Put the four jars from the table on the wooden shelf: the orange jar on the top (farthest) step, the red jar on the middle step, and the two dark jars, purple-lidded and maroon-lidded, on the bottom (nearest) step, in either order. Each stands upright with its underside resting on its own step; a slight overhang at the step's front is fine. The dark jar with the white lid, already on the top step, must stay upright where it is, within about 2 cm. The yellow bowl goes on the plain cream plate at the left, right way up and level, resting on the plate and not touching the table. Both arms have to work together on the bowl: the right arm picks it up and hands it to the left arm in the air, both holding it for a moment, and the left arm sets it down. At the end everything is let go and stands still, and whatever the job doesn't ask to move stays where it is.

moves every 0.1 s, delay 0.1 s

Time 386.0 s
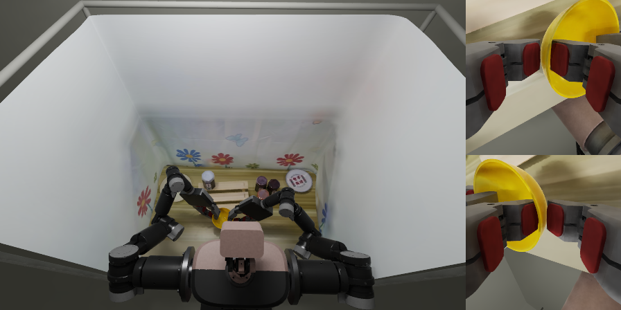C555 R492803348438579495576558471014e587759316 L470803354540590481585456472015e412748331

R500499500500500500517
R504495501500500500505
R507491501
R513483504499501500540e510491511
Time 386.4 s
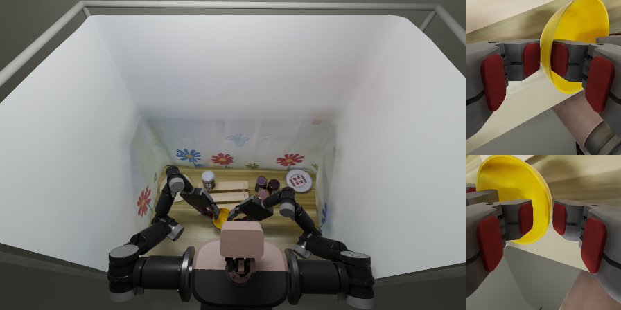C555 R493802347438579494577558472029e587758317 L470803354540590481585456472015e412748331

R519475506499503499540e512488514
R528469514499510498540 L493497502501498500500
R532463521498516498537 L486495505501496500500
R537461529497525497518 L473492510501492501500
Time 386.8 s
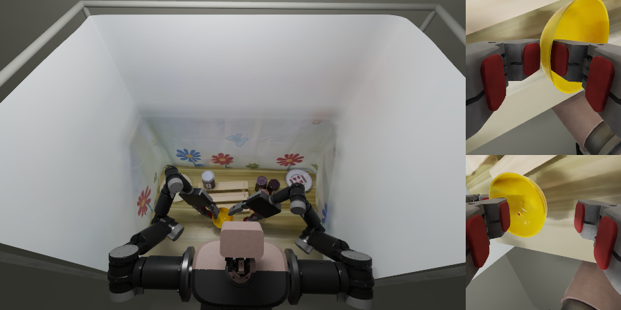C555 R504791351440580498574555462094e590753322 L468802354540590482586456473015e411749331

R537461534496531496500 L463488514502489502500
R532465532495533496500 L455484518503486502500
R529471528494534497500 L449482520503484502500
R522478521494534498500 L450480522502480503500
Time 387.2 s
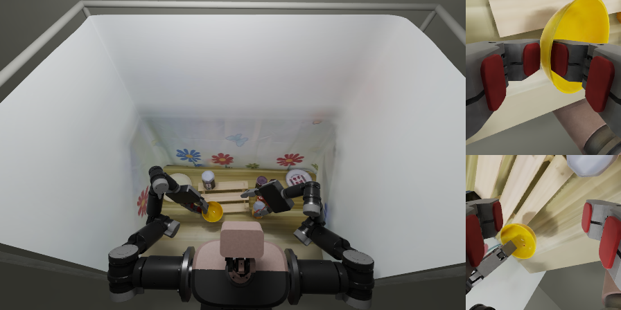C555 R520776364449584518550546427105e588745328 L451796361540591492591459488015e405748332

R514485514493534500500 L455480522501478503500
R511490509493534500500e487485505 L461479524501475502500
R508493507493535501500e489484505 L465477525501471502500
R509495507493535501500 L470479525500470502500
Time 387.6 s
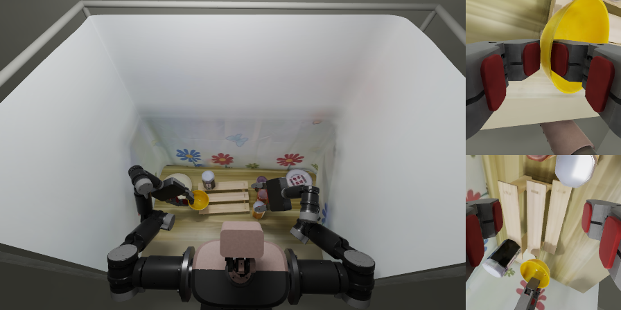C555 R527771369463587532503536407105e581738330 L433787371536593507590463521015e399744334

R508496506492535501500 L473483526500469501500e493489506
R507500506493534502500e487488500 L478494525500469501500e495499501
R507505507494534503500e495492501 L482505524500469501500
R509512509496534505500 L487516524500470501500
